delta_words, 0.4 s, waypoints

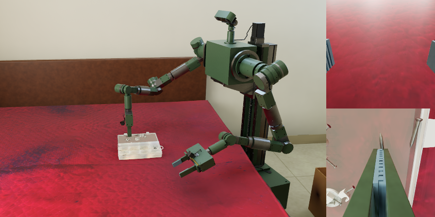R -208 854 1866, 1 100 -8, -15 8 99, 0. L 72 783 1330, -87 38 -31, -33 -1 94, 86. Camera 874, 0 34 94, 100 0 0

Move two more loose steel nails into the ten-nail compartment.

R left 8 up 6 away 3 tipaway 0 open 36 L up 3 near 2 tipaway 0
